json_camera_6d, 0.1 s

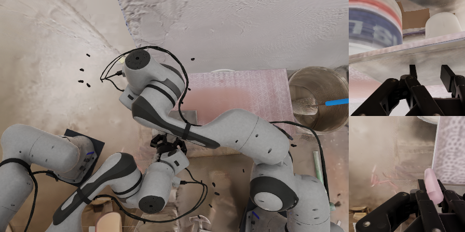R -106 -30 915, -2 35 93, 100 -6 4, 19. L -9 77 905, 16 -48 86, -96 -28 2, 42. Camera 1242, 4 -18 -98
{"right": {"position": [-0.106, -0.030, 0.915], "rotation": [-0.068, -0.933, 0.353, 0.997, -0.056, 0.045], "gripper": 0.019}, "left": {"position": [-0.009, 0.077, 0.905], "rotation": [-0.230, 0.829, 0.509, -0.961, -0.277, 0.018], "gripper": 0.042}}

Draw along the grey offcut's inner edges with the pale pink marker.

{"right": {"position": [-0.106, -0.030, 0.915], "rotation": [-0.068, -0.933, 0.353, 0.997, -0.056, 0.045], "gripper": 0.000}, "left": {"position": [-0.009, 0.078, 0.908], "rotation": [-0.231, 0.828, 0.511, -0.960, -0.279, 0.019], "gripper": 0.042}}
